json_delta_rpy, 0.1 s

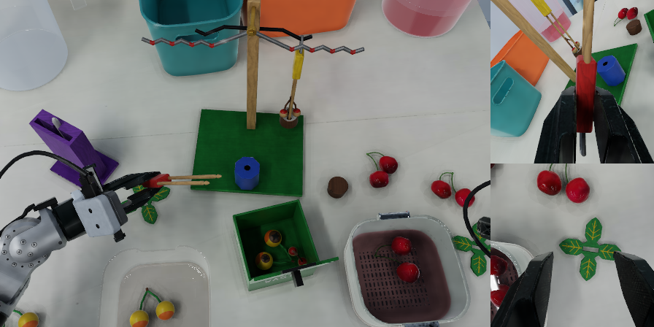R 242 -404 104, 46 -11 -88, -21 -98 1, 47. L 339 70 143, 46 -87 -17, -75 -28 -60, 12. Camera 80 -32 682, 45 -4 -89, -9 -100 0

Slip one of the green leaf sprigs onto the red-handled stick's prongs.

{"right": {"position": {"x": -3.9, "y": -0.7, "z": -2.9}, "rotation": {"roll": 0.5, "pitch": 1.6, "yaw": -0.9}, "grip": 0.56}, "left": {"position": {"x": -0.5, "y": 0.6, "z": -1.4}, "rotation": {"roll": -1.0, "pitch": 1.4, "yaw": -0.5}, "grip": 0.00}}
